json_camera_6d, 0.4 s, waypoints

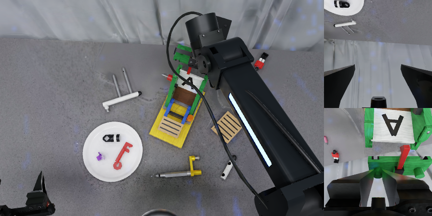R 124 -132 649, 14 -22 97, -95 -32 7, 15. L -282 144 466, -13 -58 81, -99 13 -6, 82. Camera 768, 0 -31 -95
{"right": {"position": [0.124, -0.132, 0.649], "rotation": [-0.290, 0.924, 0.250, -0.946, -0.316, 0.069], "gripper": 0.015}, "left": {"position": [-0.282, 0.144, 0.466], "rotation": [0.073, 0.804, 0.590, -0.989, 0.135, -0.061], "gripper": 0.082}}

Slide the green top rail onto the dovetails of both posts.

{"right": {"position": [0.126, -0.105, 0.654], "rotation": [-0.351, 0.904, 0.245, -0.915, -0.387, 0.117], "gripper": 0.000}, "left": {"position": [-0.282, 0.145, 0.466], "rotation": [0.074, 0.804, 0.591, -0.989, 0.137, -0.063], "gripper": 0.083}}
